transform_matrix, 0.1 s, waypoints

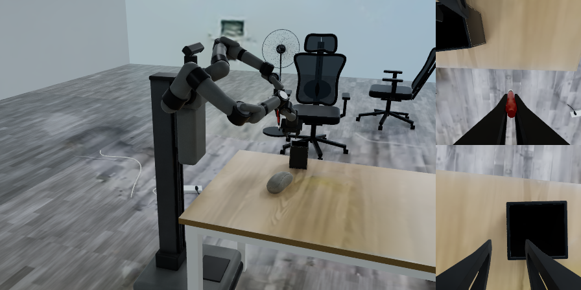R 477 206 160, -2 45 -89, 100 5 0, 39. L 389 312 237, 2 -11 -99, -100 3 -3, 8. Base. Camera 703 -1771 830, -28 90 -34, 96 29 0
right matrix: -0.051 0.999 -0.021 0.477 0.891 0.055 0.450 0.206 0.450 0.004 -0.893 0.160; gripper: 0.039
left matrix: -0.036 -0.999 0.022 0.389 -0.993 0.033 -0.113 0.312 0.112 -0.026 -0.993 0.237; gripper: 0.008
base: 0.000 0.000 0.000

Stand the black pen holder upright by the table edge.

right matrix: -0.054 0.998 -0.021 0.474 0.890 0.057 0.452 0.211 0.452 0.005 -0.892 0.160; gripper: 0.040
left matrix: -0.032 -0.999 0.020 0.388 -0.993 0.030 -0.114 0.311 0.113 -0.023 -0.993 0.238; gripper: 0.003
base: 0.000 0.000 -0.001
